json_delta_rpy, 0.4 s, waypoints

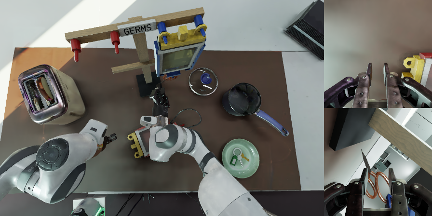R 673 -3 98, 95 -2 -31, 26 58 77, 35. L 412 247 93, 0 0 -100, 38 -92 0, 24. Camera 470 4 763, 15 -2 -99, 0 -100 2

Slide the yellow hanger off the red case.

{"right": {"position": {"x": -76.1, "y": -0.9, "z": 62.5}, "rotation": {"roll": 2.6, "pitch": 0.9, "yaw": -4.1}}, "left": {"position": {"x": 0.0, "y": 0.0, "z": 0.1}, "rotation": {"roll": 0.1, "pitch": 0.0, "yaw": 0.0}}}
